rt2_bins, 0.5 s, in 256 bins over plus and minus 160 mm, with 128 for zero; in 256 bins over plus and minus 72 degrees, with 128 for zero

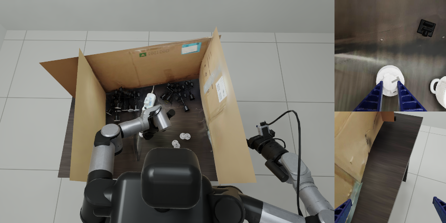R 331 -413 231, 74 32 -59, 37 -93 -4, 103. L 355 148 38, -6 47 -88, 99 13 0, 21. Camera 40 -24 1305, 34 2 -94, 2 -100 -1

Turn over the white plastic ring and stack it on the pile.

0 128 128 128 128 128 128 0 129 130 128 128 128 128 138
